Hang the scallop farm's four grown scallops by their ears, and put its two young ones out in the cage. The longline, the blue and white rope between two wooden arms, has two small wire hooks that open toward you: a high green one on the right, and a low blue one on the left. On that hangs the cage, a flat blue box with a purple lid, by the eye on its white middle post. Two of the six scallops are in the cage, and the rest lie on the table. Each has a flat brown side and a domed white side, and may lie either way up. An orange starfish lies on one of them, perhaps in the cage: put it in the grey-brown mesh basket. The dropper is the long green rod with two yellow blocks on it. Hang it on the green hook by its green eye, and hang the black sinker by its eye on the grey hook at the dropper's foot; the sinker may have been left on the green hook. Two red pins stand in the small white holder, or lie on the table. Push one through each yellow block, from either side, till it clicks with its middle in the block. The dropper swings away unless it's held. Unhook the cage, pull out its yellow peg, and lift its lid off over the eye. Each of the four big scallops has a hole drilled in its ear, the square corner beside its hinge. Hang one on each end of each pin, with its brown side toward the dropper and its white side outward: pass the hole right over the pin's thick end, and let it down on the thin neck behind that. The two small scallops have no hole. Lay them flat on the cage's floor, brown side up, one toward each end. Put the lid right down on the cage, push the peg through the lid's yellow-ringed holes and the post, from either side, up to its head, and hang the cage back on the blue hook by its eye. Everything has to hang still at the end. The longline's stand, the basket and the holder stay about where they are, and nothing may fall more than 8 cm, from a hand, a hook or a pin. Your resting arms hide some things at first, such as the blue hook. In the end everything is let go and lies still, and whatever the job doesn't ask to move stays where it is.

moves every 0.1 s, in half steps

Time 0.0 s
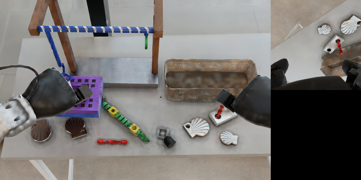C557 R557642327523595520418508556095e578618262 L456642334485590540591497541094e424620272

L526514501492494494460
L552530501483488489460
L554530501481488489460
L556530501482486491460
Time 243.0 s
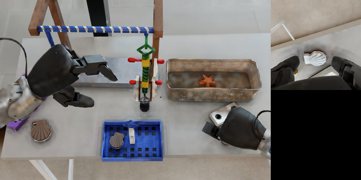C557 R553674329508597525406499533058e571619276 L482619330571569511564429530060e426602282

R500504498 L500500500500500500505
L500500500500500500505
R500502500498500500460 L500500500500500500505
R500500500500500500460 L500500500500500500505
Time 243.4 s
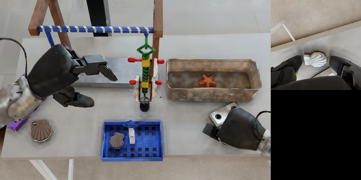C557 R553674329508597524405500532043e571619276 L482619330571569511564429530060e426602282

R500500500500500500460 L500500500500500500505
R500498500500500500466 L500500500500500500505
R502500500500502500466 L500500500500500500505
R502500500500502500466 L500500500500500500505
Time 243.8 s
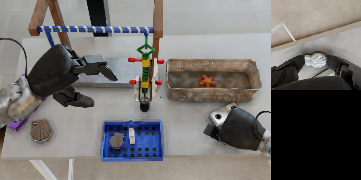C557 R553675329508597524406500533038e571619276 L482619330571569511564429530060e426602282

L500500500500500500505
L500500500500500500505
L500500500500500500505
L500500500500500500505
R498480500 L500500500500500500505
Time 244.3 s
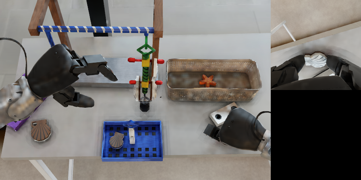C557 R554674329509597524406500533038e572619276 L482619330571569511564429530060e426602282

R496462500500498500490 L500500500500500500505
R476454499500490500490 L500500500500500500505
R458456502500484502490 L500500500500500500505
R434470499500474502490 L500500500500500500505
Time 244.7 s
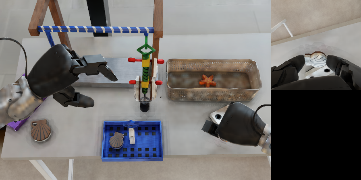C557 R550668329508597524404501528038e573615276 L482619330571569511564429530060e426602282

R422480498500468502490 L500500500500500500505
R442490497502474500490 L500500500500500500505
R446500495502476498490 L500500500500500500505
R444504497500476498490 L500500500500500500505
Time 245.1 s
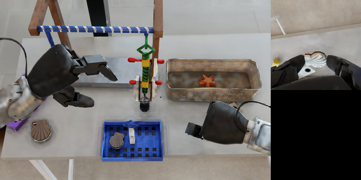C557 R539666328503597525401500514038e572615278 L482619330571569511564429530060e426602282

R444502499500476498490 L500500500500500500505
R460510500502480498490 L500500500500500500505
R470516499502484498490 L500500500500500500505
R476516501502488498490 L500500500500500500505
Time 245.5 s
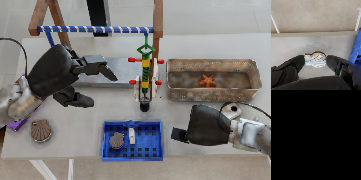C557 R532669328501597524400500503038e568617281 L482619330571569511564429530060e426602282

R486516501502492498490 L500500500500500500505
R492516502 L500500500500500500505
R496516502 L500500500500500500505
R496518500 L500500500500500500505
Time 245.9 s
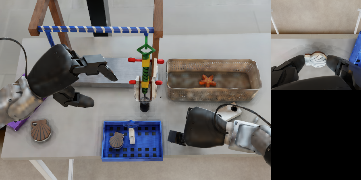C557 R531671328501597525400500501038e567618283 L482619330571569511564429530060e426602282

R498518500 L500500500500500500505
R496518500 L500500500500500500505
R498516500 L500500500500500500505
R498510500 L500500500500500500505
